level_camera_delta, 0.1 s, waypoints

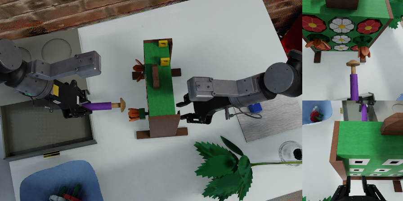R 76 863 239, -72 70 -5, -8 -1 100, 23. L -155 864 249, 49 87 -7, 8 -13 -99, 17. Camera 980, 0 96 29, 100 0 0

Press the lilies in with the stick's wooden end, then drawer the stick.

R503502500499499499499 L500498492498500499483
